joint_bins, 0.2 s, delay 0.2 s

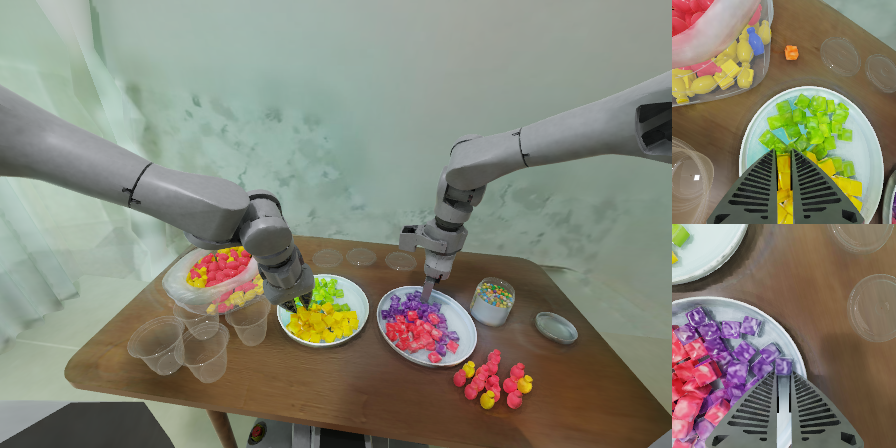R joints 24 -37 -130 -92 70 -54 26, 294 -229 21, 10 -1 -100, 90 -42 9, 15. L joints -25 46 134 -130 -162 -21 50, 236 103 42, 37 -8 -93, 33 -92 21, 18. Base. Camera -241 26 555, 86 -2 -50, -1 -100 2

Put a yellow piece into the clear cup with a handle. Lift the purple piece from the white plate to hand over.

136 123 128 120 127 128 132 28 118 131 127 132 124 154 131 28 128 128 128
